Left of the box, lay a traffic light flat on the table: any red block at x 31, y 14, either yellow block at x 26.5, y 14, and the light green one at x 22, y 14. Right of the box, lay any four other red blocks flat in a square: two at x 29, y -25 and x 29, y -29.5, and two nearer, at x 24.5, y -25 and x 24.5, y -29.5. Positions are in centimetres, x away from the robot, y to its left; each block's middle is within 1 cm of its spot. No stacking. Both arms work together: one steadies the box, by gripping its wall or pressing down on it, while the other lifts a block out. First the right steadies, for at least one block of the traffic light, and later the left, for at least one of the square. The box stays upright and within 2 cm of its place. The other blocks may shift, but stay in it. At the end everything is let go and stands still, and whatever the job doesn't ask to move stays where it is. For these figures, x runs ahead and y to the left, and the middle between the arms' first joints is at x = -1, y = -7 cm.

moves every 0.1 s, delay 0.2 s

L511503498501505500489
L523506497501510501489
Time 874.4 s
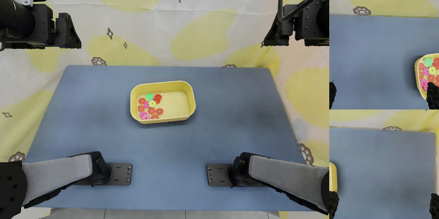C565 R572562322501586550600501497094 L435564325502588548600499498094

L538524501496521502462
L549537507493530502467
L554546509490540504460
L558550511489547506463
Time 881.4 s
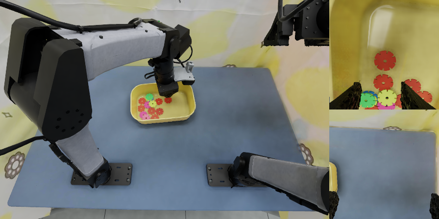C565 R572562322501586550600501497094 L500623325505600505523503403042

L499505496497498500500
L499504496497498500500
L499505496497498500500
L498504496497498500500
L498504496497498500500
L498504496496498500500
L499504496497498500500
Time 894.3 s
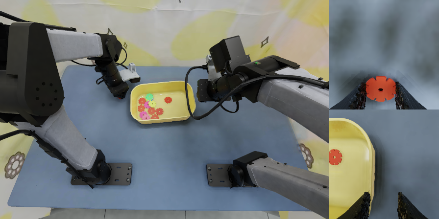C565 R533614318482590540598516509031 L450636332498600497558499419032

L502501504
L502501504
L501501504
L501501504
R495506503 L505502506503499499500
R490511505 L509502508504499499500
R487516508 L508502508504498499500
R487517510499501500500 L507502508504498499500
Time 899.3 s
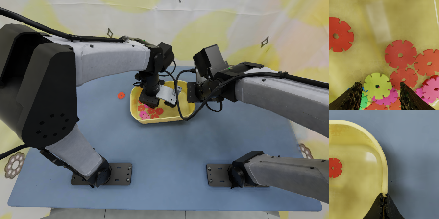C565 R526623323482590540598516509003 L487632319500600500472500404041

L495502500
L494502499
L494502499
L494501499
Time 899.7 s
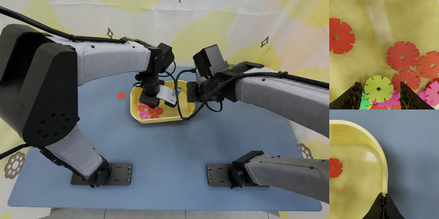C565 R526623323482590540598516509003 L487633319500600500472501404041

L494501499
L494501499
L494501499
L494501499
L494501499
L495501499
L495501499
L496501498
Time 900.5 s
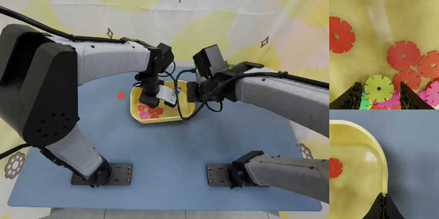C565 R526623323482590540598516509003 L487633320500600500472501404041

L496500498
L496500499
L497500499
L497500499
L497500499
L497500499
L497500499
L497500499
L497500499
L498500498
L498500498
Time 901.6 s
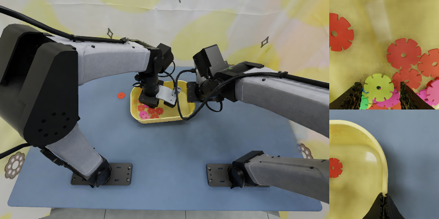C565 R526623323482590540598516509003 L486633320499600501472500404041

L499500498
L498503498
L498506498
L498508498
L500508500
L501508502
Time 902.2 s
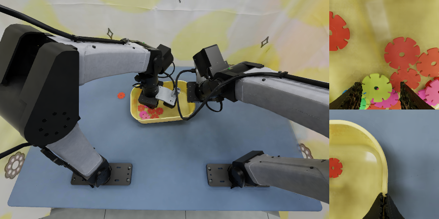C565 R526623323482590540598516509003 L485635318498600499472498404041

L502509503
L502508503501499499495
L501508502501499499495
L501508501500500499494
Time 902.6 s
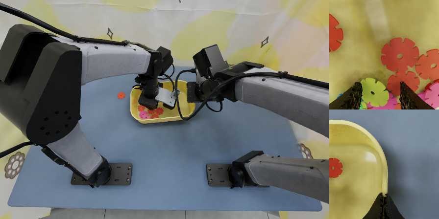C565 R526623323482590540598516509003 L485635319498600500472499404039

L501508500500500499494
L500508499499500499494
L500508498499500499494
L500508497498500500494
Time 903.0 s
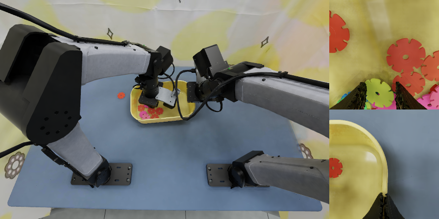C565 R526623323482590540598516509003 L486635320499600501473501404030

L499508496
L501494498499500499500
L502481500501500498500
L501472500
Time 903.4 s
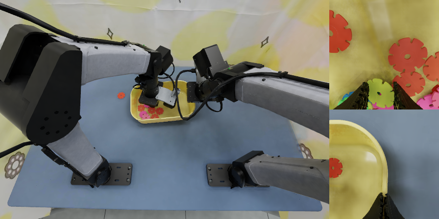C565 R526623323482590540598516509003 L486635320499600502473501404027

L501464500
L501451500
L502441501503500497500
L503434497502501497500
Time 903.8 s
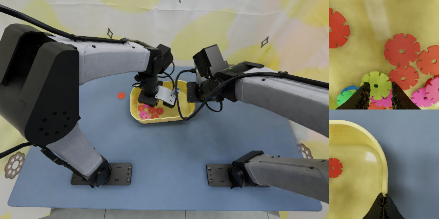C565 R526623323482590540598516509003 L485631320498600500473500404025

L503432492
L502446490
L500461489
L497488490497500500500
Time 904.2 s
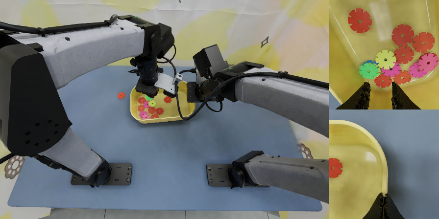C565 R526623323482590540598516509003 L486615322499600503473503404025

L497506494497499500500
L500506497
L501505497
L504500501
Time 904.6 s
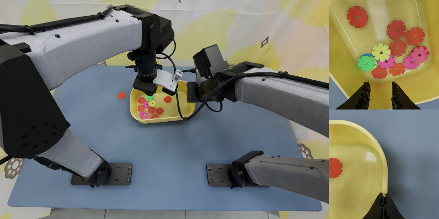C565 R526623323482590540598516509003 L485615319497600500473499404025

L505499502
L505499502
L505499502
L505499502
L505499502
L505499502
L504499501
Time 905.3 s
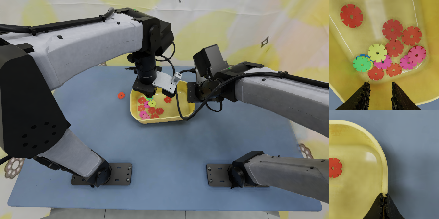C565 R526623323482590540598516509003 L485615319497600500473499404025

L503499500
L503499499
L503499499
L503499499
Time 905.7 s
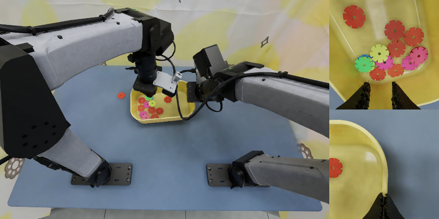C565 R526623323482590540598516509003 L485615320498600500473500404025

L503499499
L503499499
L503499499
L502499499
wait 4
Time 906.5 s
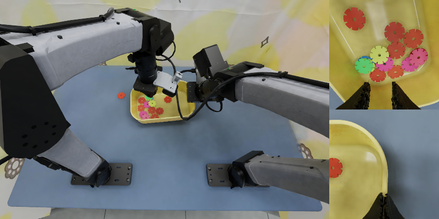C565 R526623323482590540598516509003 L486615320499600500473500404025

L502500499499508504511
L503501498498515508511
L502507500496526511514
L500510501495536514509
L496517502495538515505
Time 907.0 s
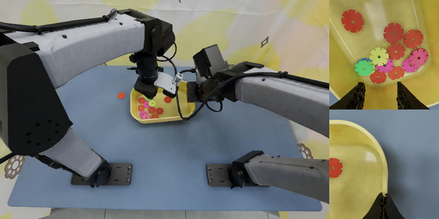C565 R526623323482590540598516509003 L487617320496600498464497407039

L492523502496537515500
L488526505498526511500
L485528508499515508500
L488526506499508504500
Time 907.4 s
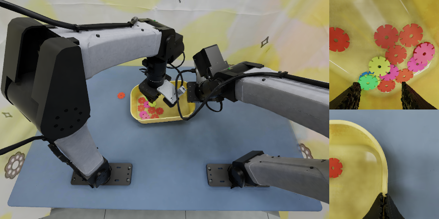C565 R526623323482590540598516509003 L487624320485599495438487423044

L494522504499505501500
L496513504500504500500
L497507503500503501500
L497504502500503502500
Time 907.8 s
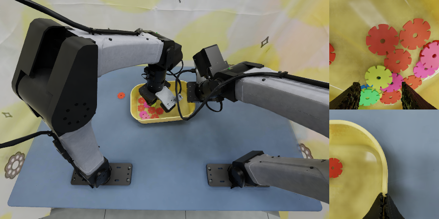C565 R526623323482590540598516509003 L486631320484599495434486426044

L495503500499502502500
L495503500499502503500
L494503499498502503500
L494503499498502503500
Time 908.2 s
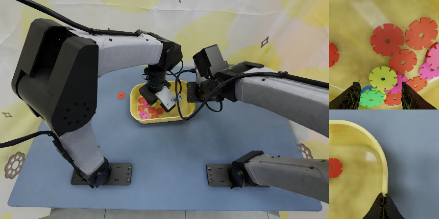C565 R526623323482590540598516509003 L486631321485599496433487427044

L494503499498502503500
L494503499499502503500
L494502499499501503500
L495502499499501503500
L495502499499501503500
L494502499499501503500
